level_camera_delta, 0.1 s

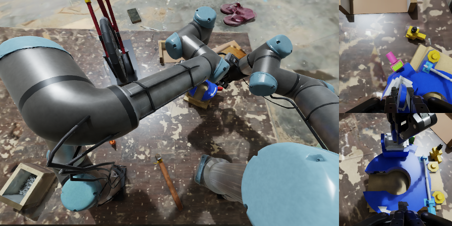R 267 619 404, -30 94 16, 47 0 88, 0. L 130 625 473, 1 100 3, 100 -1 4, 20. Camera 780, 2 93 36, 100 -2 0

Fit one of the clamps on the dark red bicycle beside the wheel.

R554462502500513500501 L499462499500500500501
